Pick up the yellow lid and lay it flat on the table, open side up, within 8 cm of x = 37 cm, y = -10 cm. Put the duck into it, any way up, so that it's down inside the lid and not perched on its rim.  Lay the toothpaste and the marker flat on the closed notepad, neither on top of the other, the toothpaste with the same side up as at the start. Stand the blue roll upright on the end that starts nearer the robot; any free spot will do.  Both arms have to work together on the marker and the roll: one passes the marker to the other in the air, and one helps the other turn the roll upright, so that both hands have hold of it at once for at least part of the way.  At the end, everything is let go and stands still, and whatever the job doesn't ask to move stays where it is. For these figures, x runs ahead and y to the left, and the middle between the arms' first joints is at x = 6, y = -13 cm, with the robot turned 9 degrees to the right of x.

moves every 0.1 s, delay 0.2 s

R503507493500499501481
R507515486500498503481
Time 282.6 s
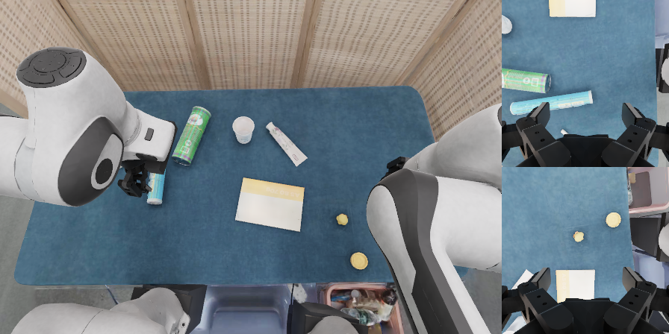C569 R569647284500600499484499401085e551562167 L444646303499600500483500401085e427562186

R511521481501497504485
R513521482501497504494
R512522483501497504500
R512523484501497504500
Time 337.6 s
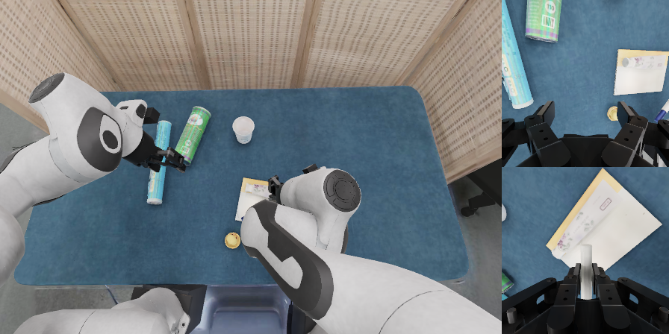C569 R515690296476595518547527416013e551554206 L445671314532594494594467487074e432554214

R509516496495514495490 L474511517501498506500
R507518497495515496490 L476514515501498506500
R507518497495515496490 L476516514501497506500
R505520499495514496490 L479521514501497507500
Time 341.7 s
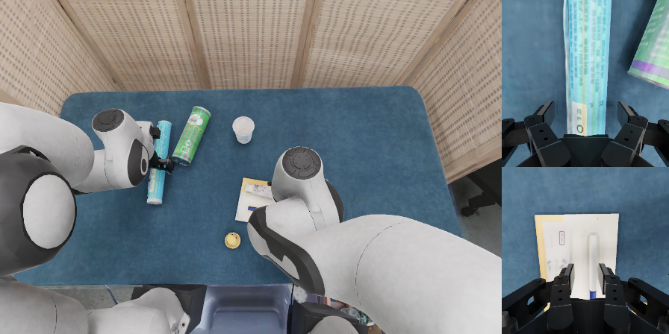C569 R521700297500600500483500402030e549555220 L420718329500600499600500500074e428564261

R500495501 L500503501
R500493501 L500504500
R500491501 L500504500
R500492501 L500504501
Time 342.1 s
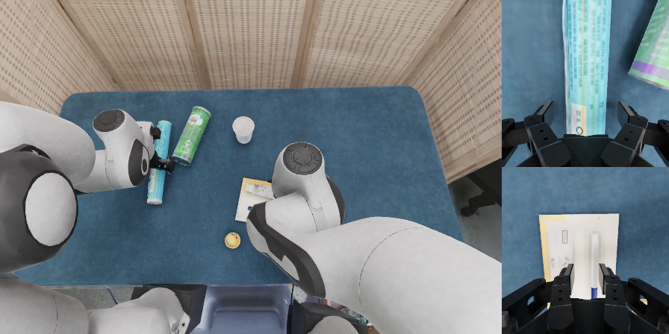C569 R521697298500600500483500402030e549555218 L420718329500600499600500500074e428564262

R500494501 L500503501
R500496501 L500502501
R500498500
hold
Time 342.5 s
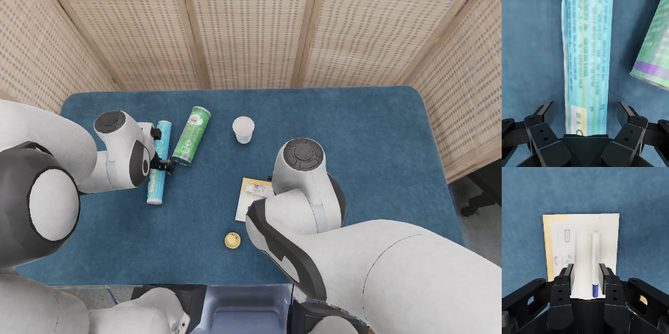C569 R521694299500600500483500402030e549555216 L420719329500600499600500500074e428565263

hold
hold
R500494499499502503540 L501501500501500500460
R500490499499505506540 L501500500501500500460
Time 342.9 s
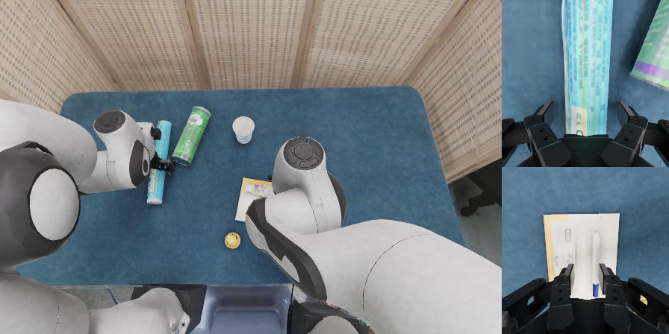C569 R521694299500600500483500402030e549555215 L420720329500600499600500500074e428565263

R499484501499507509540 L500500499500499500460
R497483501499508510536 L500499499500499500460
R495484502499509511528 L500498500500500500460
R494484503499509511519 L500498500500500500460
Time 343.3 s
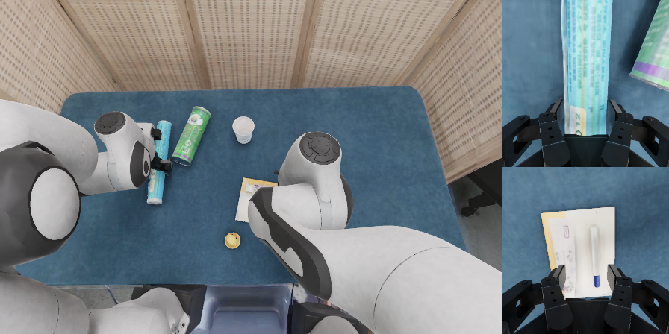C569 R521690299491600499474497403055e550554211 L420720329500600500600500500048e428565263

R492485505499509512511 L500499500500500500460
R491486506499510512500 L500499500500500500460
R491488508499510512500 L500486500500500500460
R490489508499510512500 L500473500
